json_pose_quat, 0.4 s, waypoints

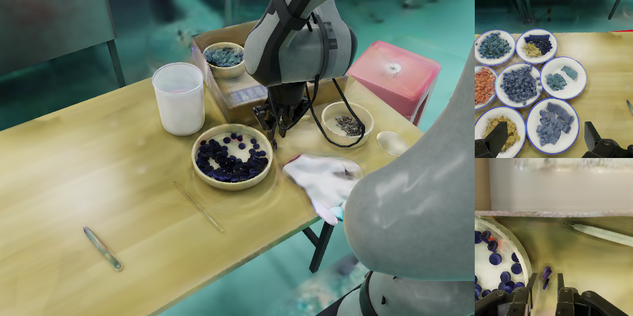R 444 -424 37, 2 7 -100, -16 -98 -8, 26. L 348 361 404, 48 -1 -87, -1 -100 1, 88. Camera -43 -1 702, 54 -35 -76, -54 -84 1
{"right": {"position": [0.444, -0.424, 0.037], "rotation": [0.038, -0.996, 0.081, -0.005], "gripper": 0.026}, "left": {"position": [0.348, 0.361, 0.404], "rotation": [0.006, 0.968, -0.005, 0.250], "gripper": 0.088}}

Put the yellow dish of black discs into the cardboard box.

{"right": {"position": [0.447, -0.422, 0.006], "rotation": [0.035, -0.996, 0.086, -0.007]}}
